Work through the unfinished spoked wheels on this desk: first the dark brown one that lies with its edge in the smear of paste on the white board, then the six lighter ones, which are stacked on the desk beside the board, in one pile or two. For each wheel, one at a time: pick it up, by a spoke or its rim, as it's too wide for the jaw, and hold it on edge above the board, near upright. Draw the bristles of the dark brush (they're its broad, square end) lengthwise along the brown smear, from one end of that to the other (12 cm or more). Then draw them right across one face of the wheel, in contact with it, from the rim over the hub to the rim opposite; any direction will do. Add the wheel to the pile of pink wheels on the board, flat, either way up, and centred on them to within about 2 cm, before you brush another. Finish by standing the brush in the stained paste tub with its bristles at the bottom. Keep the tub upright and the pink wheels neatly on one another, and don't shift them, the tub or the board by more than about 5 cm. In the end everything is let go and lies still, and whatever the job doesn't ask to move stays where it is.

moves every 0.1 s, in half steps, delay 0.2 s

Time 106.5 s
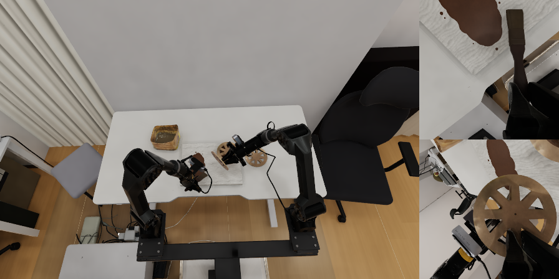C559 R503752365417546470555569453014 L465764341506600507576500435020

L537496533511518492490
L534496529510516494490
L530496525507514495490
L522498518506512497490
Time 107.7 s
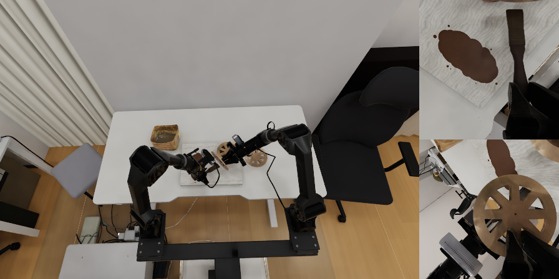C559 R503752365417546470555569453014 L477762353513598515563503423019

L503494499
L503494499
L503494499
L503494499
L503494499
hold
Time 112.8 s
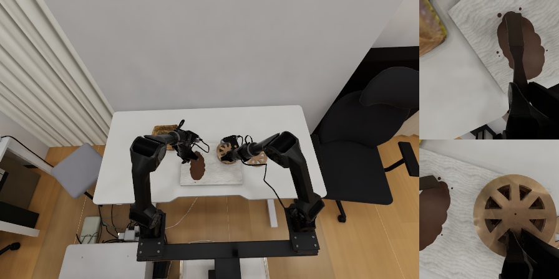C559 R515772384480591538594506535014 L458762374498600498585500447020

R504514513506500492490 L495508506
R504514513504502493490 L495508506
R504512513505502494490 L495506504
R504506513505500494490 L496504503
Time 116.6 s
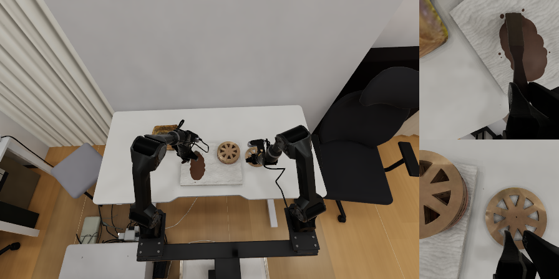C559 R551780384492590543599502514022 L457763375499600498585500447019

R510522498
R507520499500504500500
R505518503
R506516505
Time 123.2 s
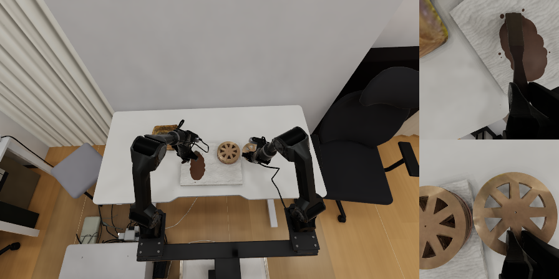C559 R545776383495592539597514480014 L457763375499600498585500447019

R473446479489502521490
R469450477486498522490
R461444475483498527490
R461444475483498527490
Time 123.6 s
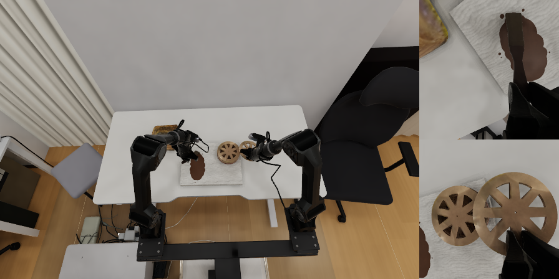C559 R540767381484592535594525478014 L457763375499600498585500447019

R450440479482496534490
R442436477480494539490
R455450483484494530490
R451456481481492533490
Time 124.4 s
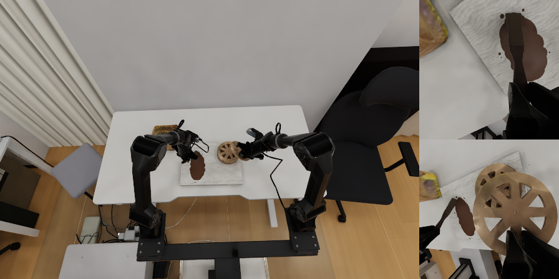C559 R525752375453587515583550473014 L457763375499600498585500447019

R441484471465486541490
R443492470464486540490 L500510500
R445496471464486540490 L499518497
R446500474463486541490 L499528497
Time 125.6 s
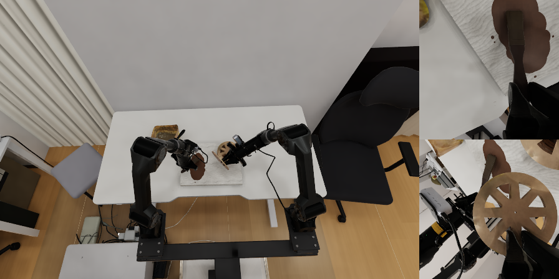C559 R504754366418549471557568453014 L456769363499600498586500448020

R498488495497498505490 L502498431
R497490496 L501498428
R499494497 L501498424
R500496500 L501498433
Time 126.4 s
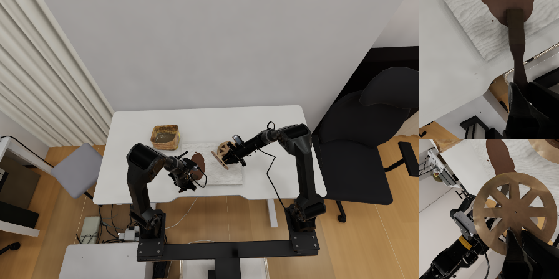C559 R503752365417546470555569453014 L456769337498600497585500448020

L529460504506512492490
L546466533511522488490
L556480549512526486490
L548490543510522489490
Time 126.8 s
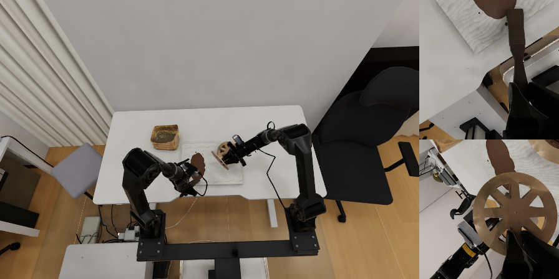C559 R503752365417546470555569453014 L458766334501600500583500444019

L551496549513524489490
L554500553513524489490
L551500549513522489490
L547496545512518490490
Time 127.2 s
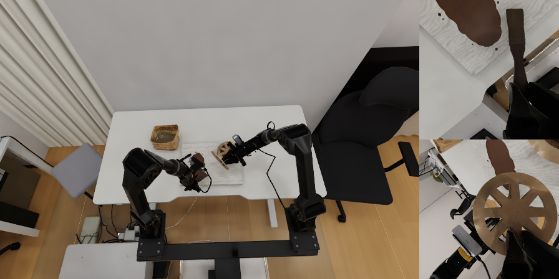C559 R503752365417546470555569453014 L465764342507600505574499433019

L539494538511514492490
L534494534510512494490
L530496529507510495490
L524496519505508496490
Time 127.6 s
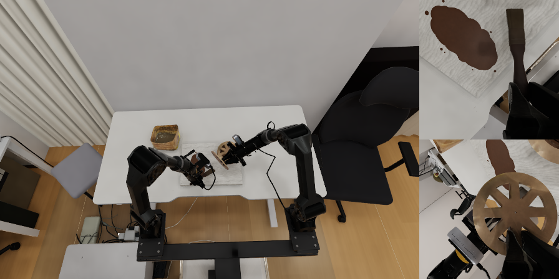C559 R503752365417546470555569453014 L472764348512599510566500425019

L519492515504506497490
L517488511
L517486511
L516486508
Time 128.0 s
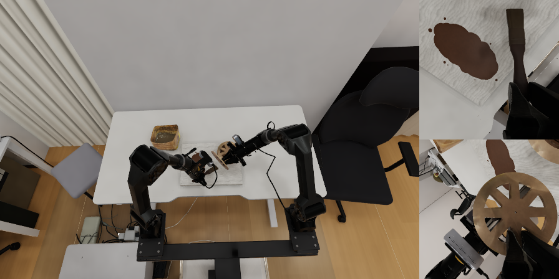C559 R503752365417546470555569453014 L475764352514598513563501422019

L516484508
L514484507
L512488504
L509490500
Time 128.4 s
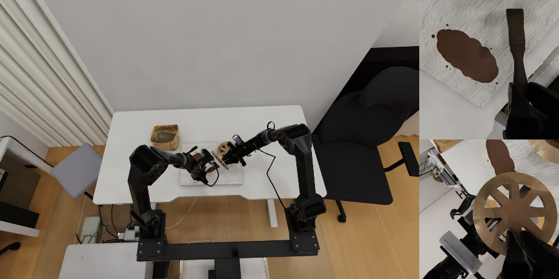C559 R503752365417546470555569453014 L476763353514598513562501422019

L509492500
L508492502
L508492502
L506492501
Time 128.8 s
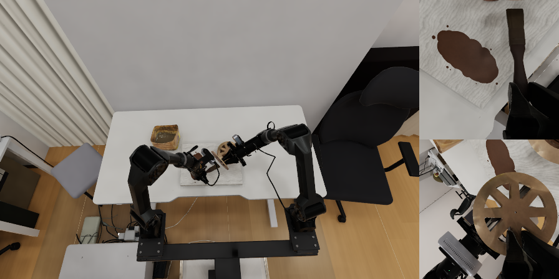C559 R503752365417546470555569453014 L477762353514598512562501422019

L504496500
hold
hold
hold
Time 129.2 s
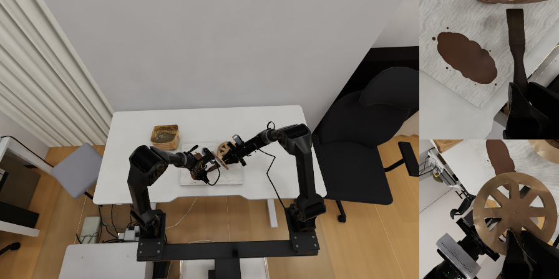C559 R503752365417546470555569453014 L477761354514598512563501422019

hold
L503498504
L506498505
L512496511
L516496513
L509480505
L504462502
L501444498
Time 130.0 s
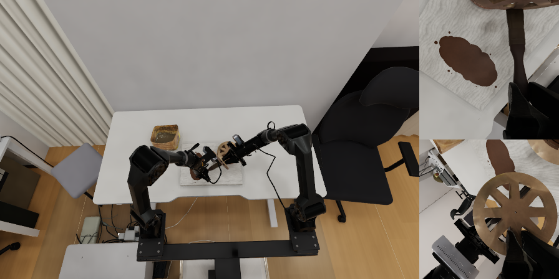C559 R503752366417546470555569453014 L479760355514598512563501422019

L497432496
L497428496
L497426496
L497426496
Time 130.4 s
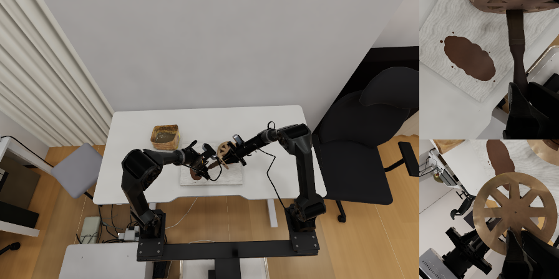C559 R503752366417546470555569453014 L478751354513598512563501422019

L496426495
L497426496
L497424496
L479438480
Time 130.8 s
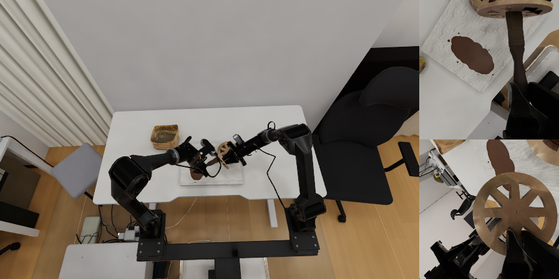C559 R504752366416546470555569453014 L477739353513598512563501423020

L461450466
R502502501506500497490 L448470496506508505490
R503502504514500494490 L437490526507512517490
R503502504513500496490 L452502531505510516490
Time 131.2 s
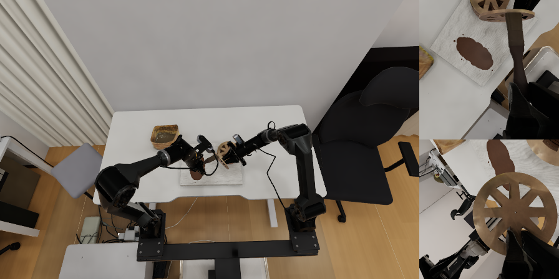C559 R503752366417546470555569453014 L473727350515598514562502422020

R506504510521500491490 L452500545506512519490
R509504514527500487490 L445500557508514524490
R510504514530500486490 L445502557508516524490
R512506515533500484490 L439504561504516527490
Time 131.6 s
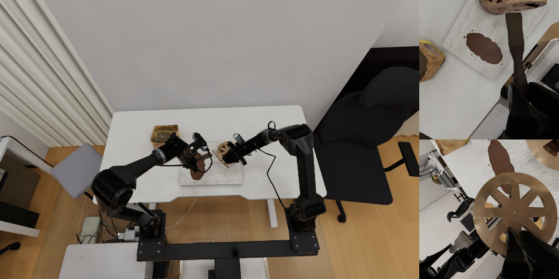C559 R504752367418551474557571458014 L467726355509598516558508419020

R513510518534498482490 L435504563503518529490
R511510517532498483490 L444504556501516528490
R511510517533498481490 L441506557500518530490
R514512516535496480490 L437506560499518531490
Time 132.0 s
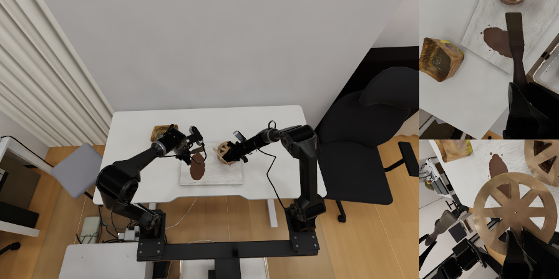C559 R505752369423561483563572471014 L458726365498598519549517415019

R514512516532496483490 L444506552498516526490
R515514519533496481490 L440506554497516528490
R516514522534494477490 L435506559496518529490
R515512519530496482490 L445506550496516525490
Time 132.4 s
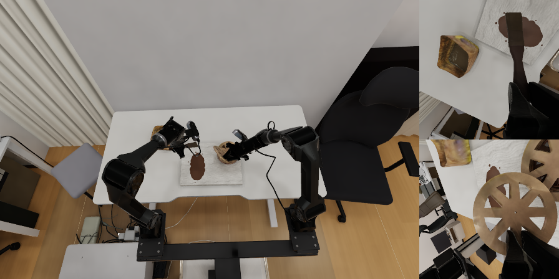C559 R507753371429570492570570485014 L450726374487597520538523411019

R516514522531494480490 L441508553493518526490
R518518521533492476490 L436508557491518529490
R514516521529494479490 L445508548493516526490
R517516520530494477490 L440508550492516528490
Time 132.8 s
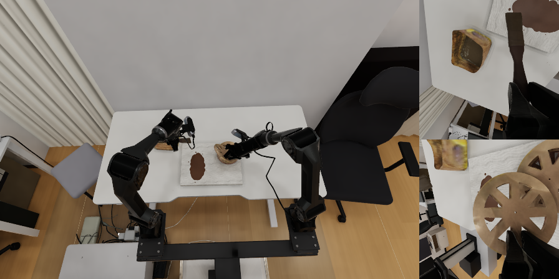C559 R508755374436577502577564498014 L443726383478595520527526407019

R517520523532492474490 L436508554491516529490
R517516520528494476490 L444508547491514527490
R517518523529492475490 L440508550489516526490
R521522525530490473490 L436508554487518529490
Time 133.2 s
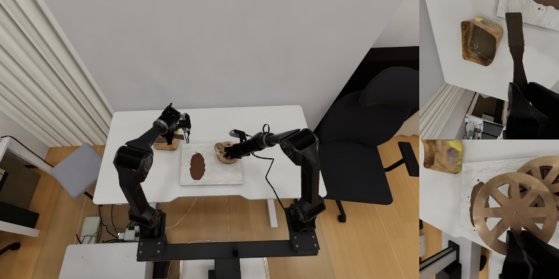C559 R510758377445583511584554511014 L435726392468593519515525404019

R517518523526492475490 L444508547489516526490
R520524522526490473490 L439510547489516526490
R522530523527490469490 L434510553488516528490
R521530520524490472490 L442510546489514526490
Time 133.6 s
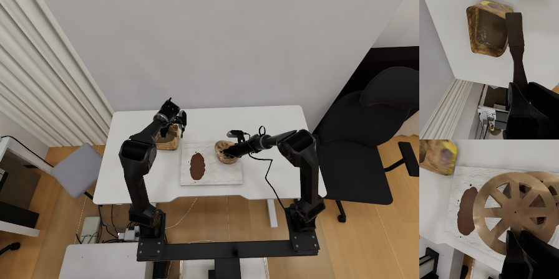C559 R511760380454587520588541522014 L427727400459589518503521402019

R522530523525490470490 L438510549488514528490
R521532525525488470490 L435510552487514529490
R519528524524488472490 L439510547486512527490
R515526524520490474490 L443510540487510525490
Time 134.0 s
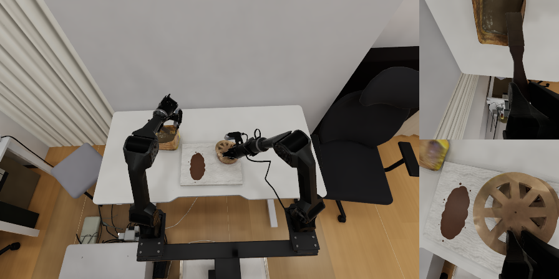C559 R513764381465589528591526531014 L419728409450585518493516402019

R513522523518492478490 L448508534489508521490
R511520522517492480490 L452508531490508520490
R512516520514496482490 L458508525491506518490
R510512519512498486490 L467506516493504514490
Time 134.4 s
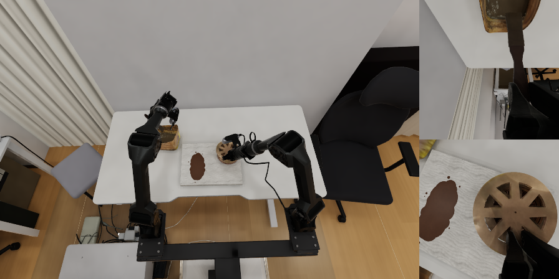C559 R515769383474590534591512539014 L413730417442580517485510402019

R510514516508500489490 L472506510494504511490
R508516515506500492490 L476504508495502509490
R507518513504500493490 L477504506495502509490
R507518513504502493490 L478504507495502509490
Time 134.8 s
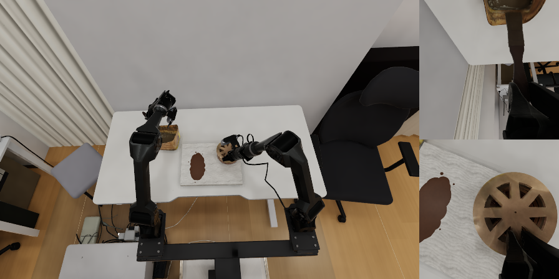C559 R516771384478591536591506542014 L409730420439578517482507402019

R507518513504502493490 L477506506495502509490
R507518513505502494490 L477506506495500509490
R505512512505502494490 L478504502495500509490
R505506512505502496490 L482504500496500507490
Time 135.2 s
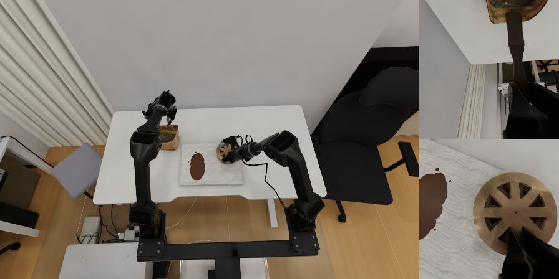C559 R516774384479591536591504542014 L409730421439577518480507402019

R505502512505500496490 L483504498496500507490
R506502510505500496490 L483504498496500507490
R506502510505500496490 L485504499496500507490
R506502510 L488504498
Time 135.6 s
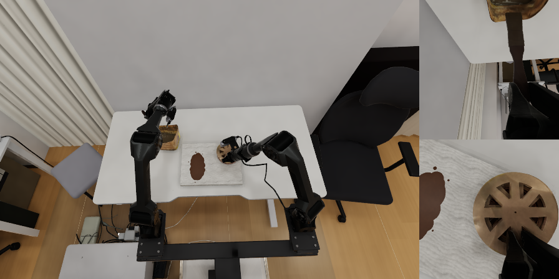C559 R516775385480591536591503542014 L408730422438576517480506402019

R505502507 L492502498
R504500505 L496500498
hold
hold
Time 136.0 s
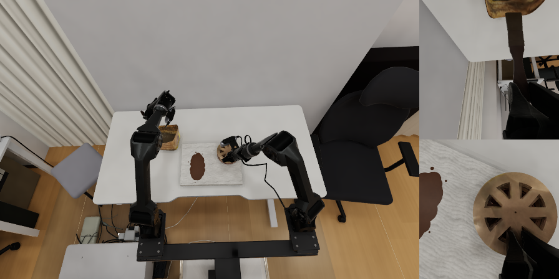C559 R517775386482591537591501542014 L406731421436575516480504402019

hold
hold
R500500500500500500514 L500512500498498499490
R500500500500500500508 L500524500
R500490500 L500552500496498500490
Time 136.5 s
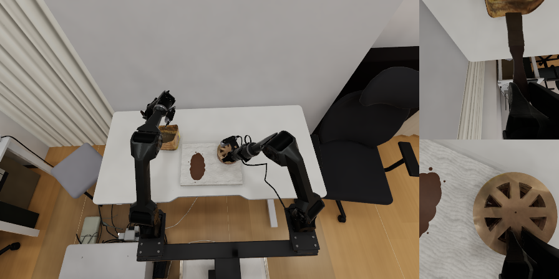C559 R517775386482591538591501542016 L406731421436575516480504402019

R500480500501500503500 L501574503496496500490
R500478500 L503568504
R504466493503500504500 L503574504499498497490
R510460485503500504500 L502578505499498497490
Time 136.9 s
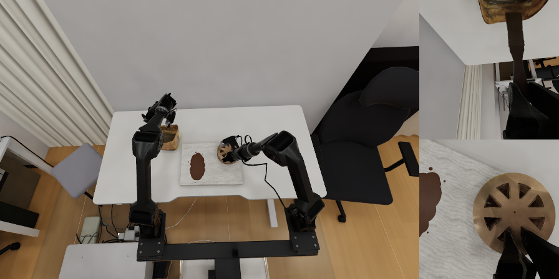C559 R517774386482591538591501542022 L406739421435575512482500402019

R512460481 L502574505
R518452473502500505500 L502564505
R521450468 L503550506
R522452466502498505500 L503536506504498497490
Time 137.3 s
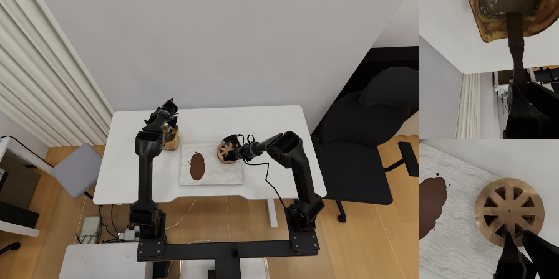C559 R518768384480590540591501542022 L406750421435575510483498402019

R518460471 L503530504
R516468474 L503524504
R512472477501498503500 L502518505
R509478478 L502516505
